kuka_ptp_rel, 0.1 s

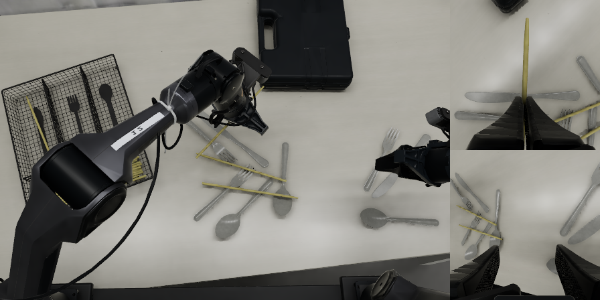R joints -38 85 -44 36 67 -49, 234 -331 145, 24 49 -84, -5 -85 -52, 59. L joints -43 128 -105 -1 57 2, 372 -48 106, 20 -19 -96, -70 -72 -1, 4. Camera -2 0 849, 37 -3 -93, -3 -100 2

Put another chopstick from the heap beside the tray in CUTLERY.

R: GRIP(59.5)
L: PTP_REL {A1 0.21, A2 -0.37, A3 0.70, A4 -0.19, A5 -0.16, A6 0.58}
L: GRIP(0.0)
